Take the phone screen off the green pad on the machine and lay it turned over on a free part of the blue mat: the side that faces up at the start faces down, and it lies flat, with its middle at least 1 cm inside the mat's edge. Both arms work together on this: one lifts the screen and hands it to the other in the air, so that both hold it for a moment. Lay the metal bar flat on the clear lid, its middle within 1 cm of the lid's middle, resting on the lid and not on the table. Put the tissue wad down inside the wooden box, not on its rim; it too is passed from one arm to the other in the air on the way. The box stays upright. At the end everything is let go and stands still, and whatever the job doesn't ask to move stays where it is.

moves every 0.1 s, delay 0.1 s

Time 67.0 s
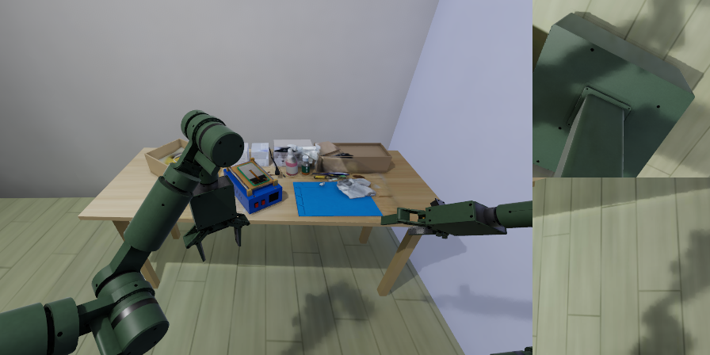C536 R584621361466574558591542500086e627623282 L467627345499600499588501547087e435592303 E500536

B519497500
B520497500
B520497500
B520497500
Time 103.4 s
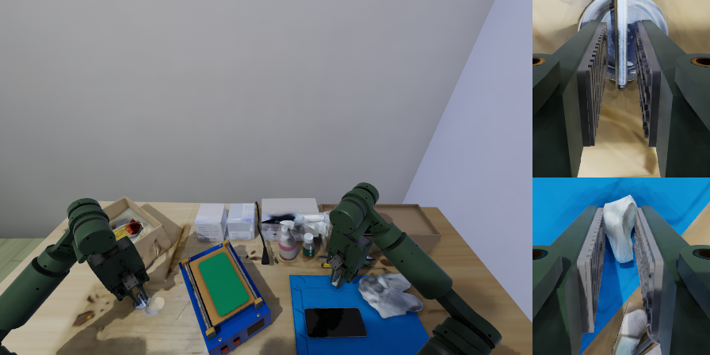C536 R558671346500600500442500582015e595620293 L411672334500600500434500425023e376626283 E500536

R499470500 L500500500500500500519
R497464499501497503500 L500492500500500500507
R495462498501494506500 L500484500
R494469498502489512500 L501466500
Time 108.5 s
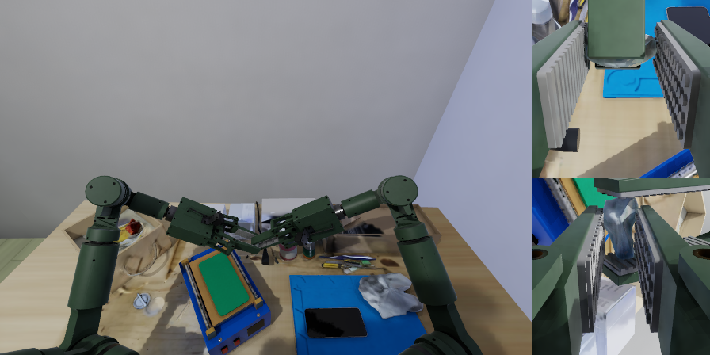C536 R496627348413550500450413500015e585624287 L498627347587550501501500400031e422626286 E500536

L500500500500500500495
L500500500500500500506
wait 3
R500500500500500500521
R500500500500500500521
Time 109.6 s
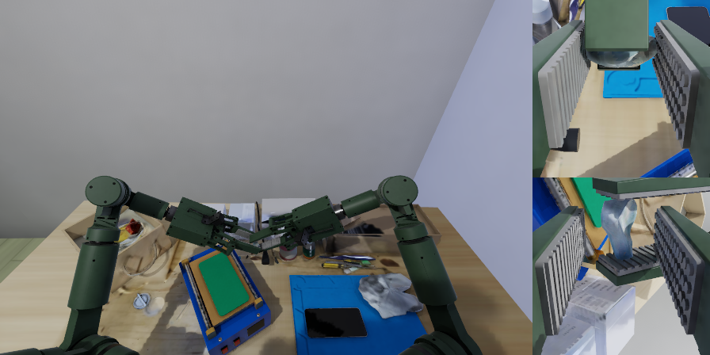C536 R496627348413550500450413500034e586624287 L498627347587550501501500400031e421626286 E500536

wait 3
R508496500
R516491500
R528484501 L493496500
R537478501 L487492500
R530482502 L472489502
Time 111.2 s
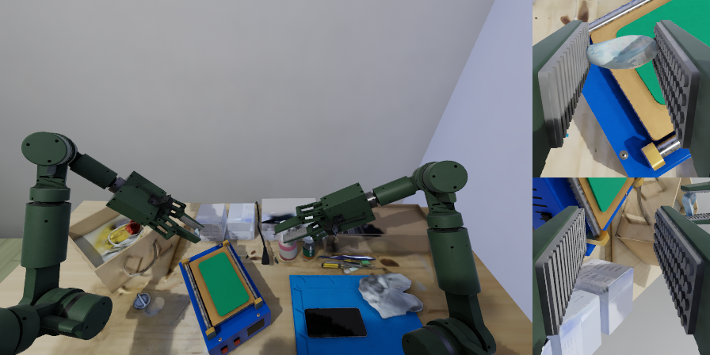C536 R512617348413550500450413500034e593622292 L454624354562578504502503400031e400611301 E500536

L441502514502499517500
L441502514502499517500e469477509
L441502514502499518500
L440503513502499518500
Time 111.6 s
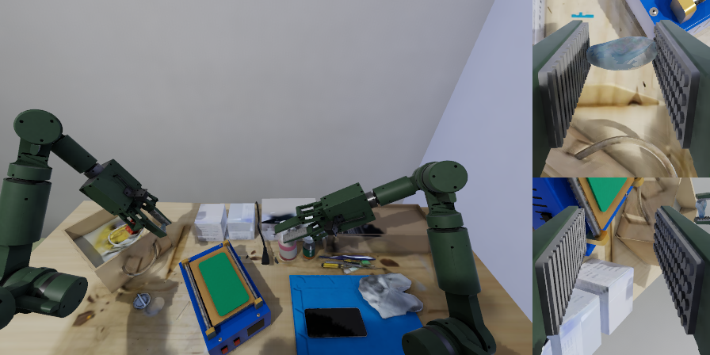C536 R512617348413550500450413500034e593622292 L429626360539592507502507400031e388602306 E500536

L440503513501498518500
L446503512502498522500
L452504511503499525500
L456518511501500515500
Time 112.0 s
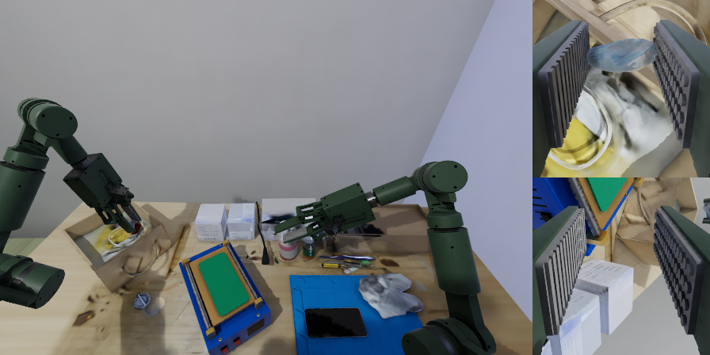C536 R512617348413550500450413500034e593622292 L404628365508599510501510400031e379595307 E500536

L458530512500500506500
L471545509
L486555507
L494549504
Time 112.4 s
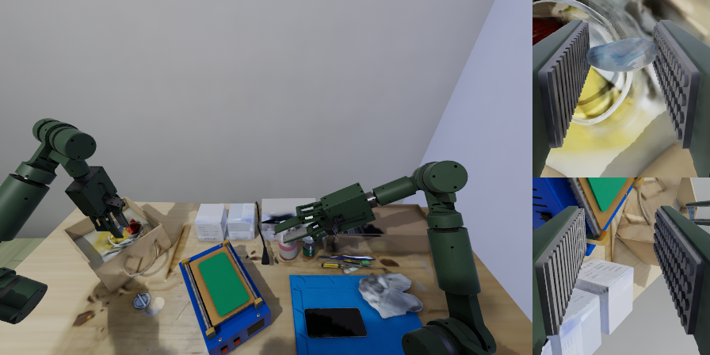C536 R512617348413550500450413500034e593622292 L390643370499599511500511401031e373598303 E500536

L498540502
L500527501
L499517500
L499508500
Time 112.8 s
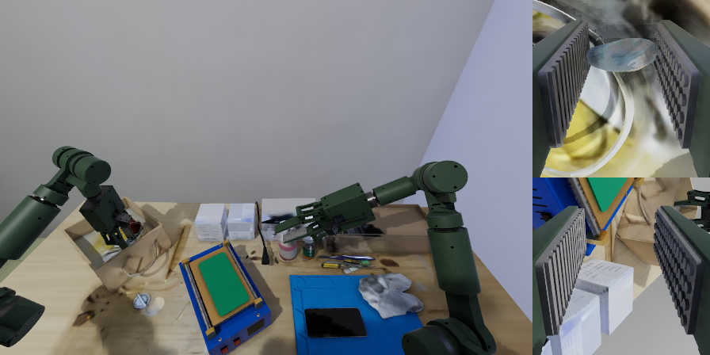C536 R512617348413550500450413500034e593622292 L389657371499599511500511401031e372605299 E500536

hold
hold
hold
L500500500500499500518
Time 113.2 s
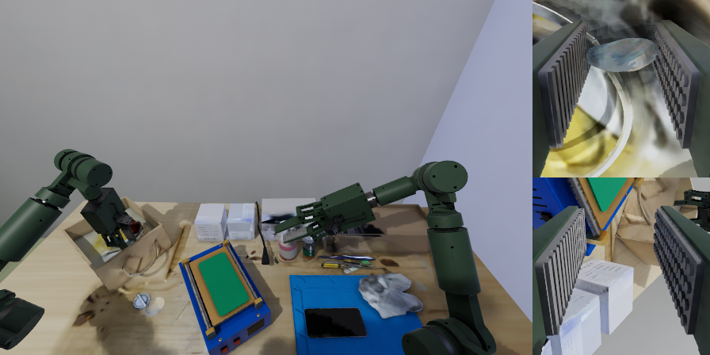C536 R512617348413550500450413500034e593622292 L389659371499599510500510401031e372605298 E500536

L500500500500500500518
L500500500500500500514
L500500500
hold
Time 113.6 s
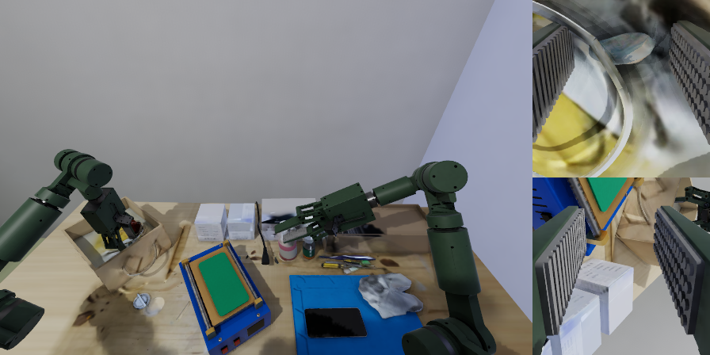C536 R512617348413550500450413500034e593622292 L389659371498599510500510401047e372605299 E500536

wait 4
L501493500
L503487499
L505474498
L506463497
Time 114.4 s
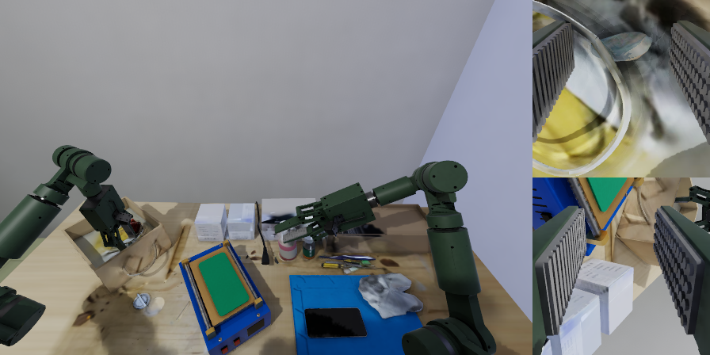C536 R512617348413550500450413500034e593622292 L390654371498599510501510401047e372603300 E500536

L507459497
L508460497
L506471499
L504481500
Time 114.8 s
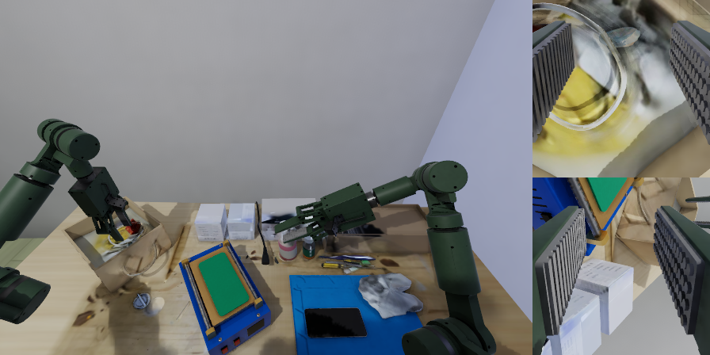C536 R512617348413550500450413500034e593622292 L393639369498599510501510401047e374597304 E500536

L502491500
L500497500
hold
hold
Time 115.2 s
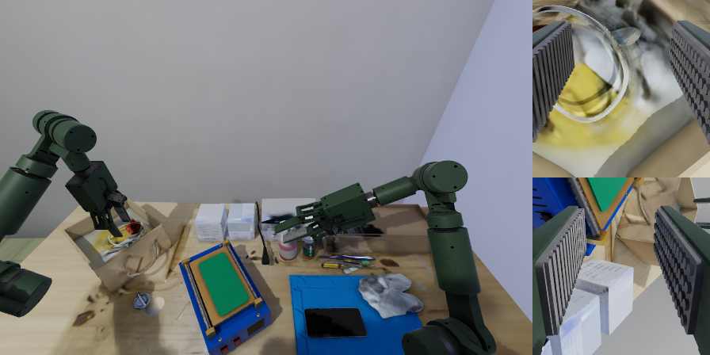C536 R512617348413550500450413500034e593622292 L393635369498599510501510401047e375595305 E500536

hold
hold
hold
hold
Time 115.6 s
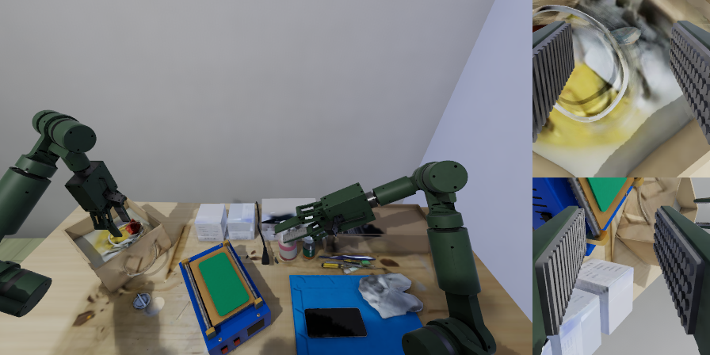C536 R512617348413550500450413500034e593622292 L393635369498599510501510401047e375595305 E500536

hold
hold
hold
hold
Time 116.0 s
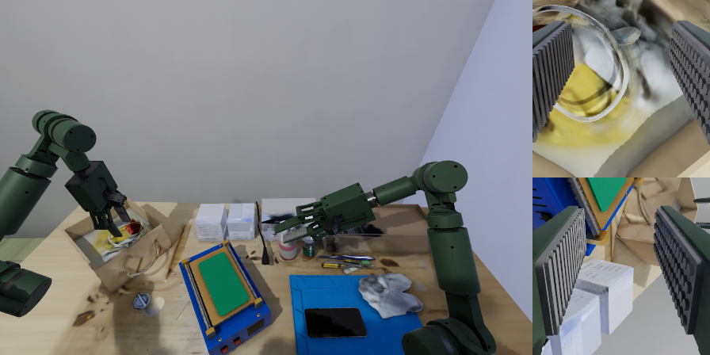C536 R512617348413550500450413500034e593622292 L393635369498599510501510401047e375595305 E500536

hold
hold
hold
hold
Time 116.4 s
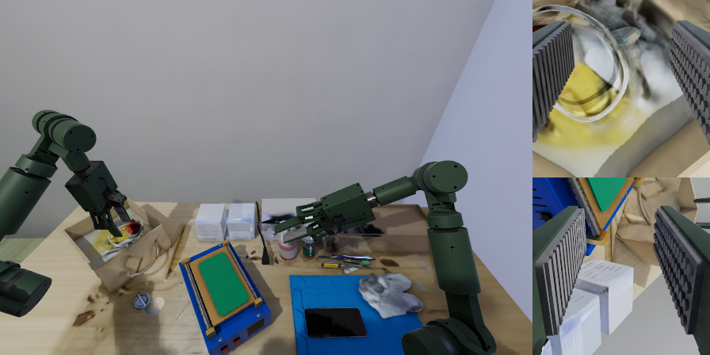C536 R512617348413550500450413500034e593622292 L393635369498599510501510401047e375595305 E500536

done
